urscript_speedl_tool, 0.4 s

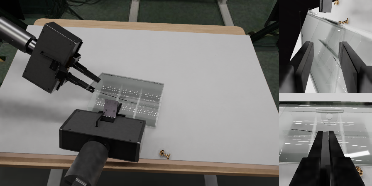R -39 500 378, 16 44 88, 98 0 -18, 0. L -106 488 446, 85 38 -35, -50 80 -34, 23. Camera 585, 2 76 65, 100 -2 0

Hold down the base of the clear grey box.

speedl(in_tool([-0.017, 0.003, 0.008, -0.01, 0.10, 0.00]), a=5) # right
rq_move(207) # right
speedl(in_tool([0.001, 0.000, 0.001, 0.00, 0.00, 0.00]), a=5) # left
rq_move(184) # left
